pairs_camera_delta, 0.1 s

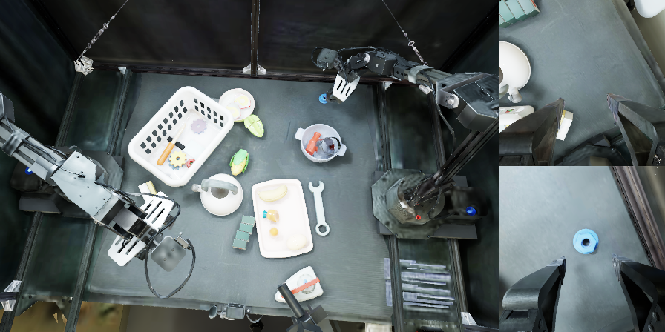R 265 -236 1039, -27 17 95, 48 -83 29, 48. L -196 157 711, 16 44 89, -59 76 -27, 44. Camera 942, 0 -34 -94

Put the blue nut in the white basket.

R: position x=-3 y=+4 z=+8 rotation rx=-0.2 ry=+0.0 rz=-0.2 grip=+1 | L: position x=+0 y=+0 z=+0 grip=+1
